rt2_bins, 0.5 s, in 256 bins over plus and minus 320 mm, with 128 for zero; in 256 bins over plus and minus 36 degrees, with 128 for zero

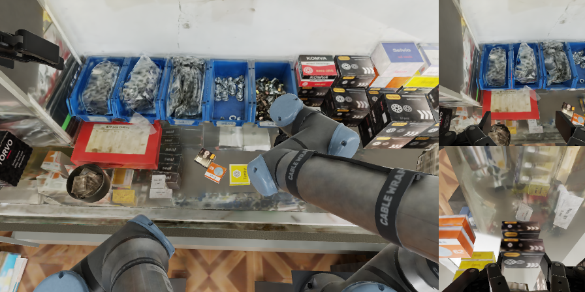R 396 -332 46, 0 -61 -79, 100 0 0, 51. L 376 321 432, 48 -3 -87, -4 -100 1, 88. Camera 58 -10 734, 48 2 -88, 3 -100 -1

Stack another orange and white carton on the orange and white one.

0 128 128 128 128 128 128 61 128 128 128 128 128 128 0
